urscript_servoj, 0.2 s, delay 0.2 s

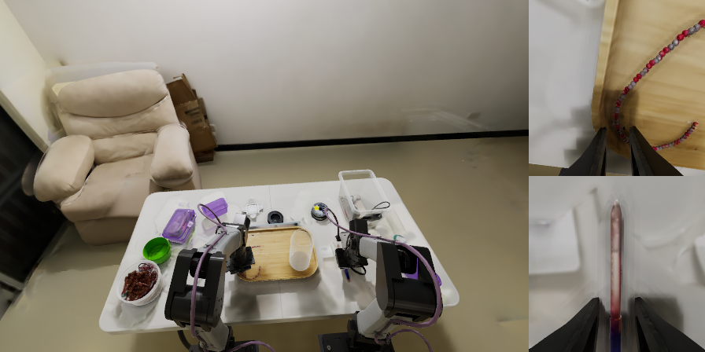R joints -12 90 36 -22 -3 -12, 266 -248 14, 24 1 -97, 1 -100 -1, 29. L joints -12 94 52 -50 0 -25, 249 147 54, -2 1 -100, 23 -97 -1, 18. Camera -109 57 893, 70 -2 -71, -6 -100 -3
servoj([-0.2157, 1.5785, 0.6275, -0.3800, -0.0594, -0.2159]) # right
rq_move(174) # right
servoj([-0.2125, 1.6355, 0.9132, -0.8736, -0.0069, -0.4423]) # left
rq_move(203) # left

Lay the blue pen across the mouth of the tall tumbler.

servoj([-0.2166, 1.5836, 0.6261, -0.3697, -0.0605, -0.2164]) # right
rq_move(189) # right
servoj([-0.2114, 1.6507, 0.9084, -0.8350, -0.0028, -0.4228]) # left
rq_move(205) # left
